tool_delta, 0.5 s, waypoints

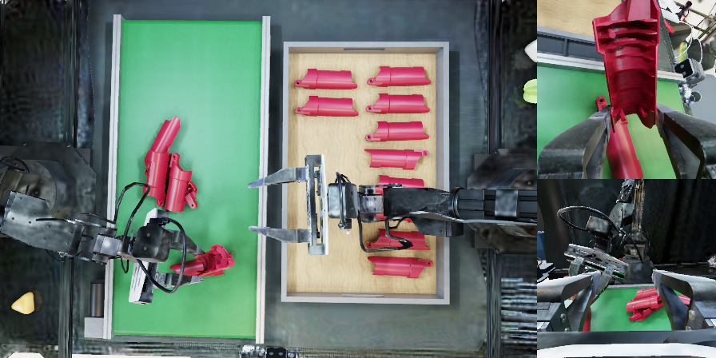R -36 663 -22, -100 -6 -2, -3 7 100, 58. L -140 757 -130, 81 51 -29, -8 -39 -92, 32. Camera 885, -3 100 3, 100 3 0

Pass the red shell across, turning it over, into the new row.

R503482488506515506501 L542459489507533519468
